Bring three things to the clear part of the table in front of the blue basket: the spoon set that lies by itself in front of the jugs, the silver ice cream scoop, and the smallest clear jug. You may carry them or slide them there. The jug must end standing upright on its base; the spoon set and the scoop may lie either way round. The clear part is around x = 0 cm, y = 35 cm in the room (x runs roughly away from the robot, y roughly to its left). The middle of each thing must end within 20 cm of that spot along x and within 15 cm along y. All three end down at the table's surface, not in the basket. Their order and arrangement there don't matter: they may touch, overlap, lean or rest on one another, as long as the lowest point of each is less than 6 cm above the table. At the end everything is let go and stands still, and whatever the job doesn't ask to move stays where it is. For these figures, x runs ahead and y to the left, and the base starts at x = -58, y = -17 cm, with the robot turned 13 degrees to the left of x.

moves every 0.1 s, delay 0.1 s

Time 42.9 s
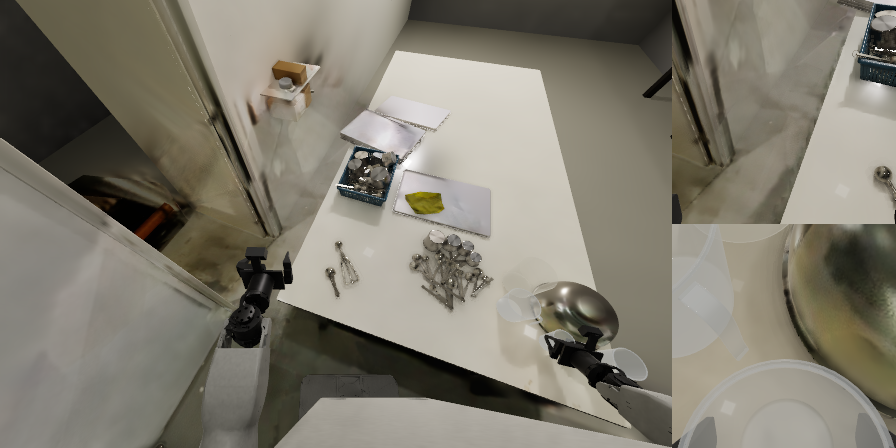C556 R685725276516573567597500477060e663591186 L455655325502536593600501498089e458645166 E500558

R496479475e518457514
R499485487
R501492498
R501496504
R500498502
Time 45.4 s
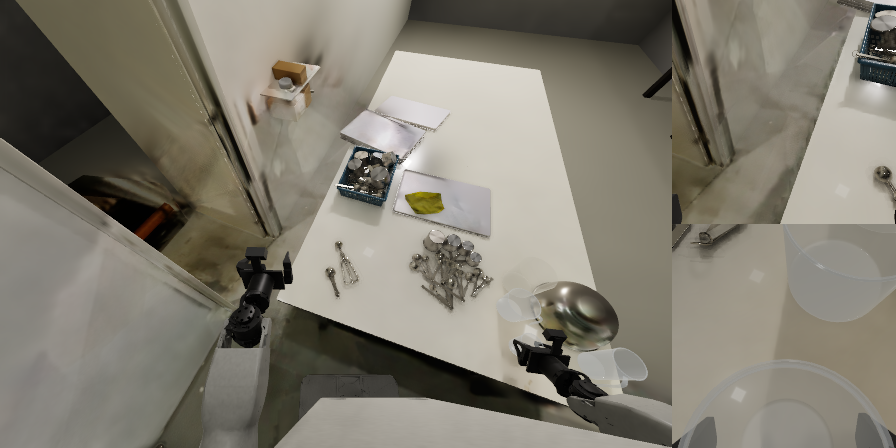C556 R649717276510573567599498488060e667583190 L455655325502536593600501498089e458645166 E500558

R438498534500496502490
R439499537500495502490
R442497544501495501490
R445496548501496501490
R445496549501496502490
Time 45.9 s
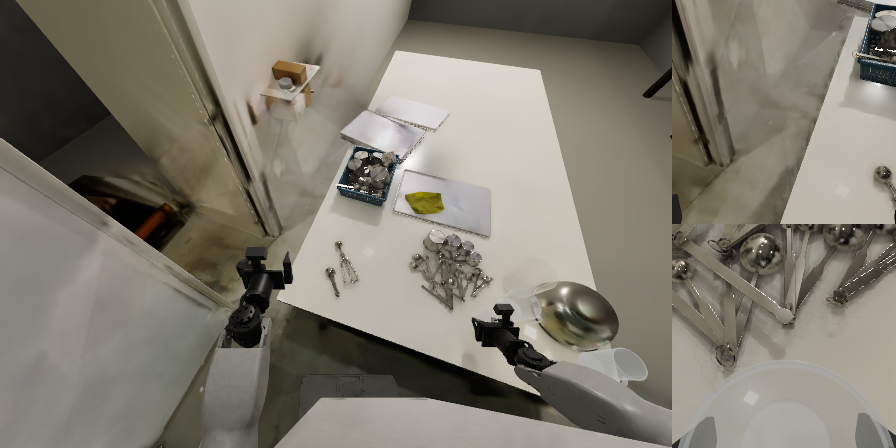C556 R621717294504574567600498497060e659601191 L455655325502536593600501498089e458645166 E500558

R445496549501495502490
R446497548501495501490
R446497547501496501490
R447497548501496501490
R446496548501495501490
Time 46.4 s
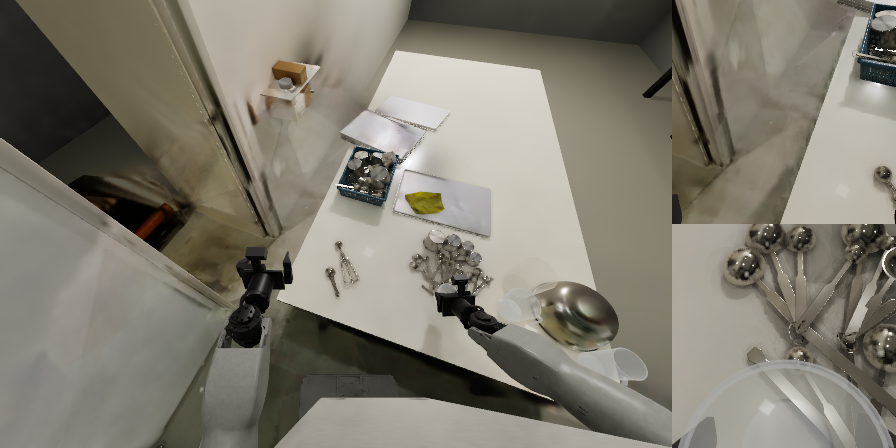C556 R594716317497573568600500505060e646621201 L455655325502536593600501498089e458645166 E500558

R446496548501495500490
R446496548501495500490
R445496548500495501490
R445496548500495501490
R445495549501495501490
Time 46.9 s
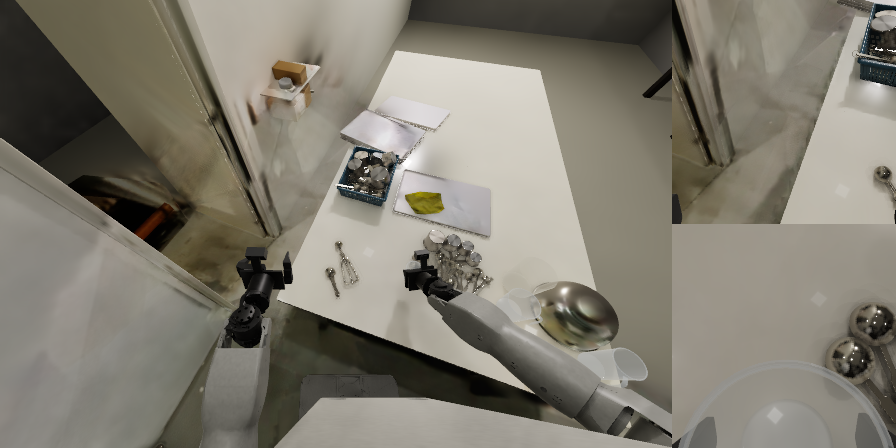C556 R570717339491573567599499514060e628635218 L455655325502536593600501498089e458645166 E500558

R445495548501495501490
R444495547500495501490
R444495547500495501490
R444495547501495501490
R447502545501495501490
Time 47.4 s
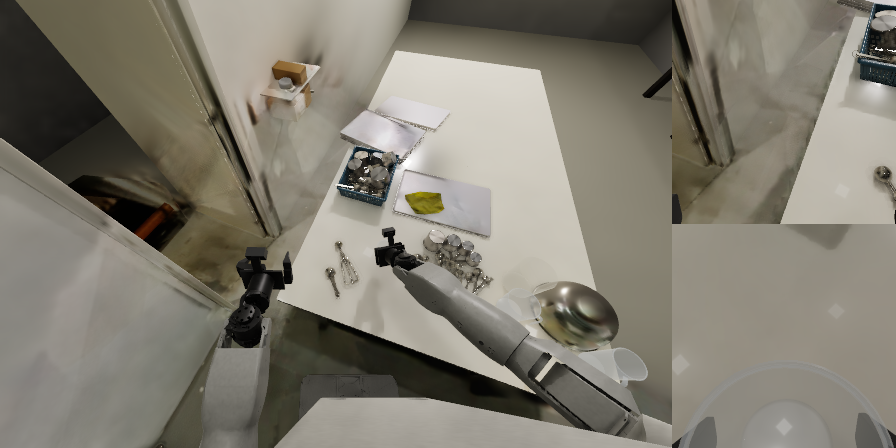C556 R545717362486573567598499522060e608641239 L455655325502536593600501498089e458645166 E500558

R449508541500495500490
R466521527500497500490
R480528515
R492528505
R501529497
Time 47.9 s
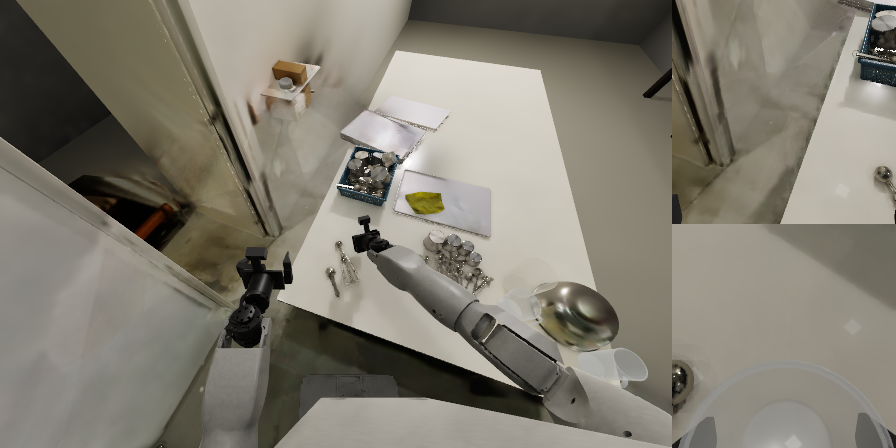C556 R527727377481572567596500527060e588641255 L455655325502536593600501498089e458645166 E500558

R501518498
R499512498
R497503501500499500530
R495499500499499500530
R497500498499499500522
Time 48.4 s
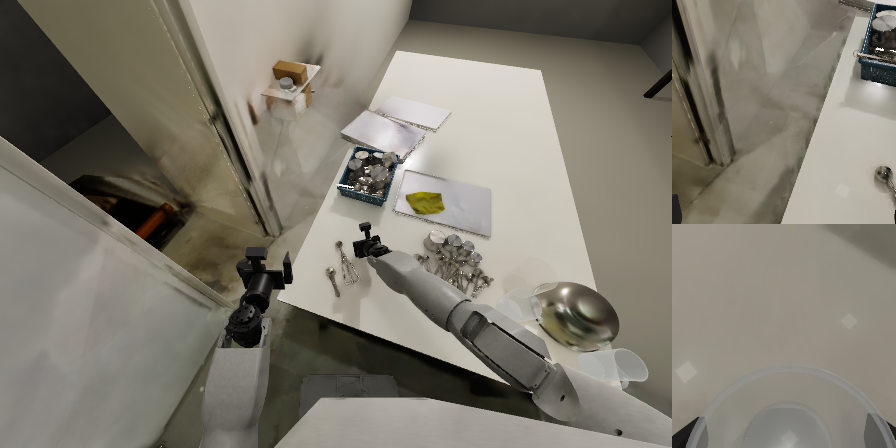C556 R529733377482572567596500526085e584642256 L455655325502536593600501498089e458645166 E500558

R498500498
R498500498
R499500498
hold
hold
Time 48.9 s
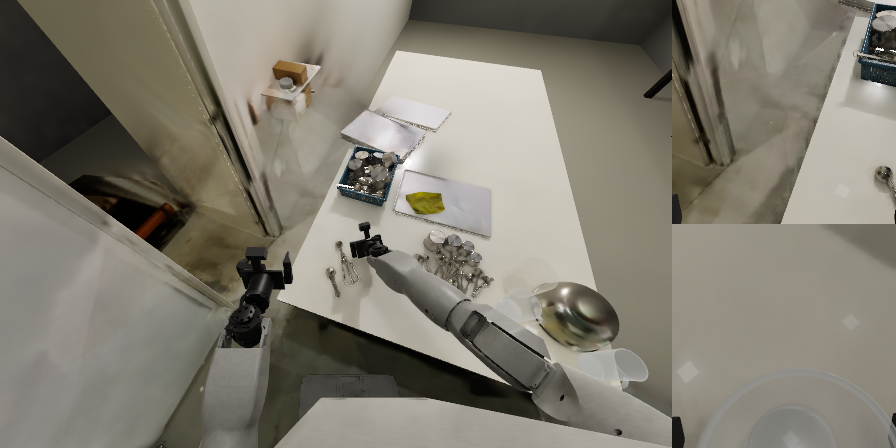C556 R528733377482573566596500527089e585642256 L455655325502536593600501498089e458645166 E500558

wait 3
R502491492
R504482485
R508471477
R516470469
R519468467
R517467467
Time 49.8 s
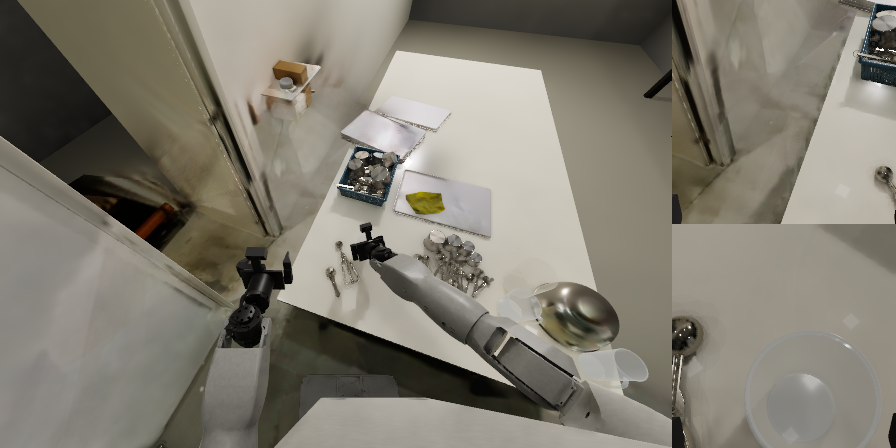C556 R529722367481573566596499528089e596643248 L455655325502536593600501498089e458645166 E500558

R512472473
R508478479
R505488489
R504496496
R502499499
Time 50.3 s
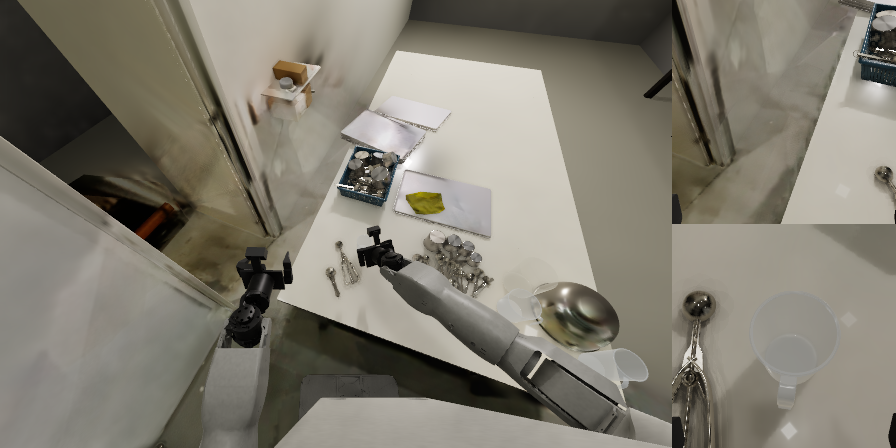C556 R533711358481573566596499528089e607642239 L455655325502536593600501498089e458645166 E500558

R502498500
R501498500
hold
hold
hold
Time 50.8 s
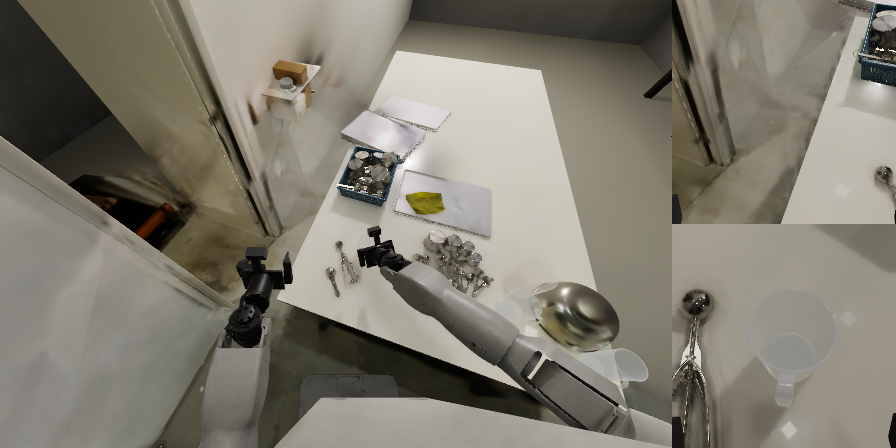C556 R533711357481573566596499528089e607642238 L455655325502536593600501498089e458645166 E500558

hold
hold
hold
hold
hold
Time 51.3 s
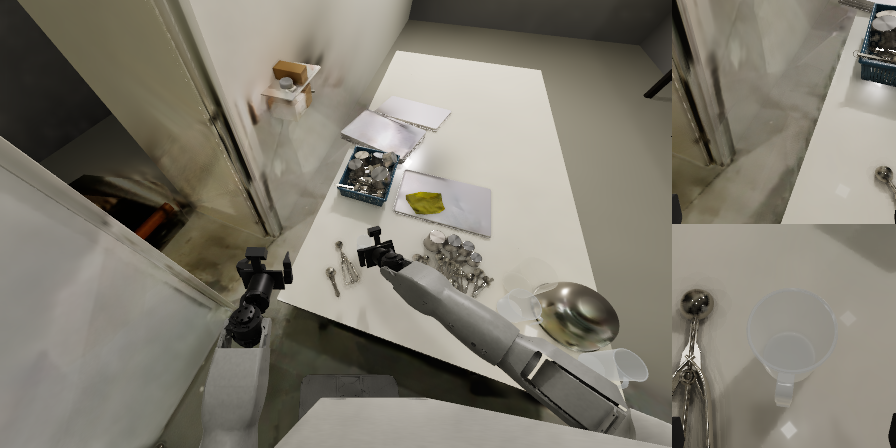C556 R534711357482573566596499528089e607642238 L455655325502536593600501498089e458645166 E500558

hold
hold
hold
hold
hold
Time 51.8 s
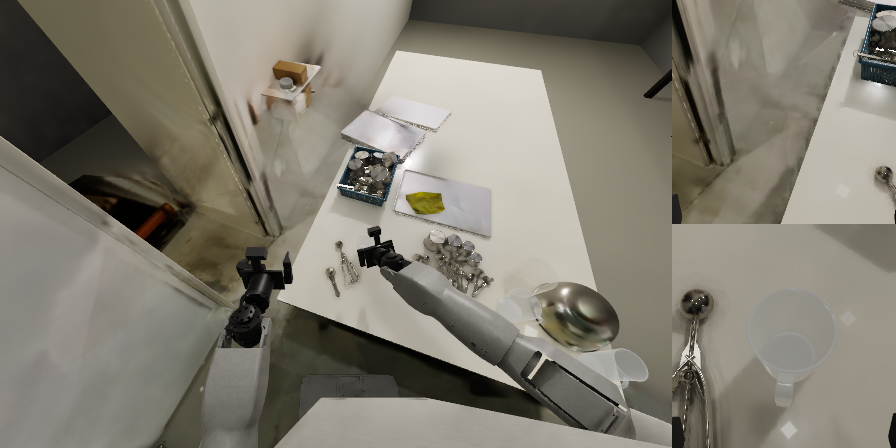C556 R534711357482573566596499528089e607642238 L455655325502536593600501498089e458645166 E500558

done
